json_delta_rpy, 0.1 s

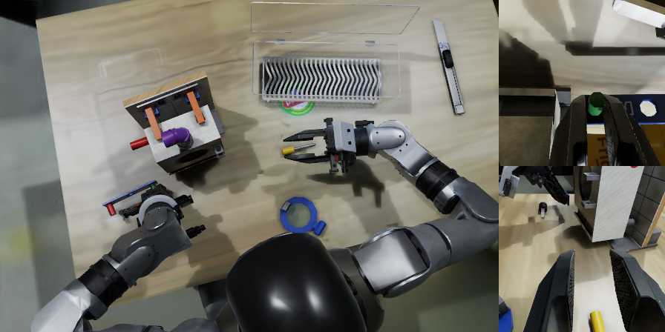R 220 -124 97, 40 91 -14, 92 -40 5, 25. L 269 124 46, 54 -1 -84, 3 100 1, 10. Camera 100 19 931, 15 -8 -99, -46 -89 0

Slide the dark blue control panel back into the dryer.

{"right": {"position": {"x": -0.5, "y": 0.3, "z": -0.2}, "rotation": {"roll": 0.3, "pitch": 0.3, "yaw": 0.1}, "grip": 0.29}, "left": {"position": {"x": 0.6, "y": -1.5, "z": -0.4}, "rotation": {"roll": 0.1, "pitch": 0.0, "yaw": -0.4}, "grip": 0.00}}
